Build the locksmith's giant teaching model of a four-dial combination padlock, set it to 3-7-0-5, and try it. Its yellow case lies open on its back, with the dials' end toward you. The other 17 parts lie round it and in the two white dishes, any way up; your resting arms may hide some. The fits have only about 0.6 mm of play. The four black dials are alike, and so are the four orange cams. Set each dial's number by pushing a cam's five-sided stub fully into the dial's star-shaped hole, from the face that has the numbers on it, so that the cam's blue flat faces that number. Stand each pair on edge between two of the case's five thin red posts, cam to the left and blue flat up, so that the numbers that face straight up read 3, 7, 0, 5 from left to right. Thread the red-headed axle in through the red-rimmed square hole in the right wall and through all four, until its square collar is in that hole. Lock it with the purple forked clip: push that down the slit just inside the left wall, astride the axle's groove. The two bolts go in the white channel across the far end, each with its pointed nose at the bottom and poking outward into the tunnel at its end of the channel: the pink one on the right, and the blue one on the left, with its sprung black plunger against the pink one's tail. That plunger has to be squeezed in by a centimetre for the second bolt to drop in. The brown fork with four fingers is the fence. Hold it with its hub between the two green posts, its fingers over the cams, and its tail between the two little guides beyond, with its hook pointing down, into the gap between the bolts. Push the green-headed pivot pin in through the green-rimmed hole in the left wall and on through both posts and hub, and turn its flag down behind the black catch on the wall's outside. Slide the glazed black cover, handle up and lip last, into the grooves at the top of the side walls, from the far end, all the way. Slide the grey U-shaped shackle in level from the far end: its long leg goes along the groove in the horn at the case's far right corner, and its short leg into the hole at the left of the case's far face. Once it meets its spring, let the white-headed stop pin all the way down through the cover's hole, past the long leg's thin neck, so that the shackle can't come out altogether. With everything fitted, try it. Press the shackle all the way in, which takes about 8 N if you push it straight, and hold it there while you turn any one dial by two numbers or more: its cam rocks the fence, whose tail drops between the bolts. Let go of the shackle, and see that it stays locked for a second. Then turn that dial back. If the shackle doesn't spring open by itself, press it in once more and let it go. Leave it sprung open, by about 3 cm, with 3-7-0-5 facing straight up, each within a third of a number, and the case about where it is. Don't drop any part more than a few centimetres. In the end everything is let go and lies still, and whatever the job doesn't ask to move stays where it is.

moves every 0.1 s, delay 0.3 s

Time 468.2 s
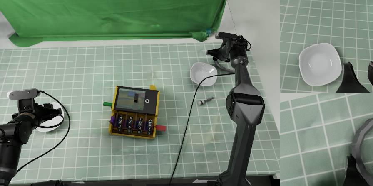C564 R597709404514589543598493482032 L416669319492577563599503510027

R501511506
R501511505
R500508504
R500505503
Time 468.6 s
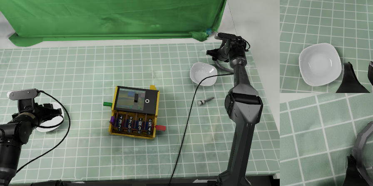C564 R597711405514589543598493481032 L416669319492577563599503510027

R500503503
R500503503
R500503502
R500504501
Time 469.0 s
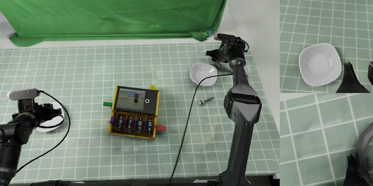C564 R597713406514589543598493481032 L416669319492577563599503510027

R500503501500500500468
R500502501500500500468
R500502500500500500482
R500502499500500500488
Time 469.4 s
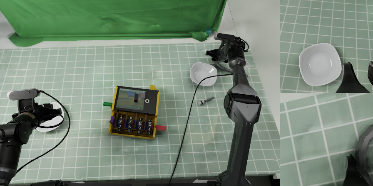C564 R597713407514589544598493481018 L416669319492577563599503510027

R500502499500500500488
R500502499499500500488
R500502499
R500502499
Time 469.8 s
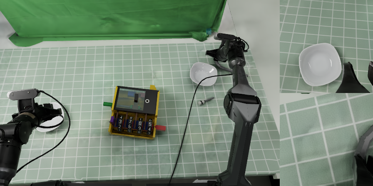C564 R597713407515588545598493481013 L416669319492577563599503510027

R500502499
R500501499
hold
hold
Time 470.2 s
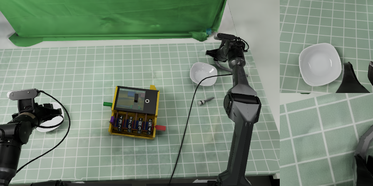C564 R597713407515588545598493481013 L416669319492577563599503510027

hold
hold
hold
R498491498 L512494505500501496500
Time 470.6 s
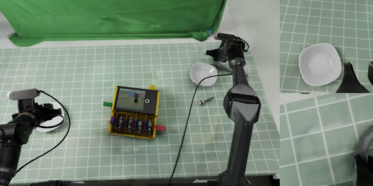C564 R597713407515588544598493481013 L416669319492577563599503510027

R497482497500499501490 L523488510500501492500
R491471493500497502490 L533483513499501489500
R486460492502496503490 L536484513497500487500
R482453493504495503490 L535486511497500487500
R476450492506494504490 L534486511497500487500
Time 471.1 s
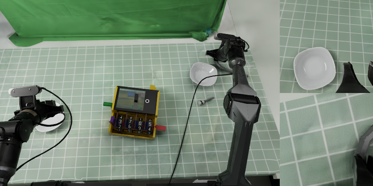C564 R597712405514590542598493482013 L422665323497576565600497508027

R471452489506492505490 L535486511497501486500
R468454488506491506490 L536485511497501486500
R474463493506493504490 L527490507497500489500
R473463493506493504490 L526490507497500490500
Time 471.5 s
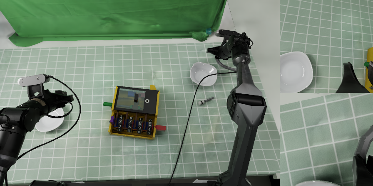C564 R592701401509590543599497486013 L433660328508577564598484507027

R471462490506493505490 L529489508496500489500
R467459487507491506490 L534486510497501487500
R473465491507493505490 L526490507497501490500
R472465490507493505490 L526490507497501490500
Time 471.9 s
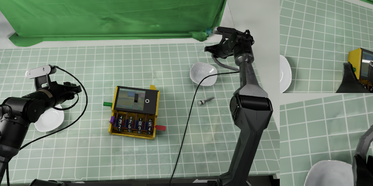C564 R585693398503589545600501492013 L442655331516576563596474507027

R470464488506492506490 L529488508497501489500
R466461485506491507490 L534485510497501488500
R472466488506492506490 L526489507497501490500
R470467486506492506490 L526489507497501490500
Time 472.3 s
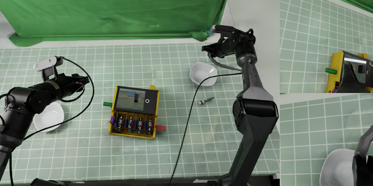C564 R577685393495588547600507499013 L451650335525574563593463506027

R468467484506492506490 L529487508497501489500
R464464481506491507490 L534484510497502488500
R471468486505493505490 L526488507498501490500
R470468485505492506490 L526489507498501490500
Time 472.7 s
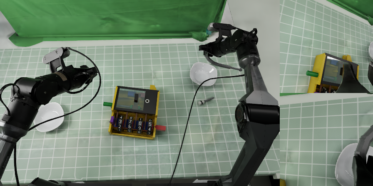C564 R568676388485586549599513507013 L462645340535570562587452505027

R467468483505491506490 L528487509498501489500
R464466479506490507490 L533483512498501488500
R471470484506492506490 L526486509499501490500
R469470483506492507490 L522489507499501492500
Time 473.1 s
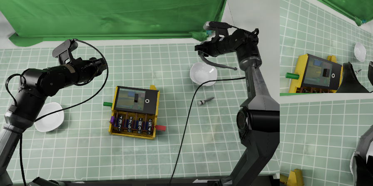C564 R559669383476584550597519515013 L471640343543567560582442505027

R466470481506491507490 L520489507499501492500
R463468478506490508490 L522488508499501492500
R470472483505492506490 L517491506499501493500
R469472482505492507490 L510495502499500496500
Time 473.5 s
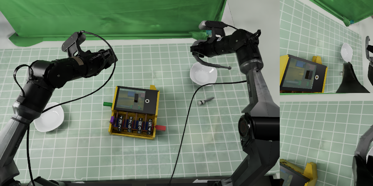C564 R552662379469581550595523522013 L478636346549563560576436505027

R466472480505491507490 L504498500
R462470476506490508490 L502499500
R469473481506492507490
R468474480506492507490
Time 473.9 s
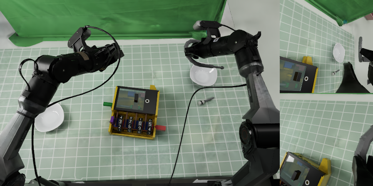C564 R541655372459577549591529531013 L483634348553561559572431505027

R466474479506491508490
R462472476506490509490
R469475481506492508490
R468475480506492508490
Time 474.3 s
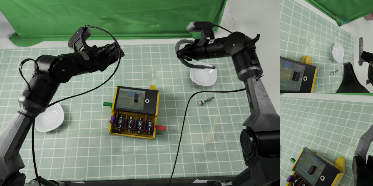C564 R532650367450573547586533540013 L483634348553561559572431506027

R466475478506491508490
R462474475507490509490
R469477481507492508490
R468478481507493508490
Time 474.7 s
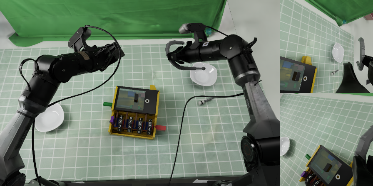C564 R522645360441568544579538548013 L483634348553561559572431506027

R466478479507492509490
R462476476507491510490
R469478480506493509490
R469480480506493509490
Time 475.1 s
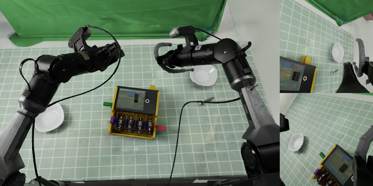C564 R511641354433562540572541556013 L483634348553561559572431506027

R469482480506493509490
R469483480507493509490
R472483481506493508490
R481484487505496507490
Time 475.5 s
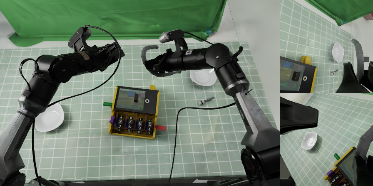C564 R501638347425556535563544564013 L483634348553561559572431506027

R484486489505497506490
R486488491505498506490
R486488491505498506490
R488488491504498506490
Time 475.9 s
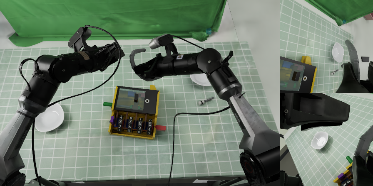C564 R493637343420552531556546569013 L483634348553561559572431506027

R489488492504498505490
R490488492504498505490
R491488492504498505490
R491488493504499505490
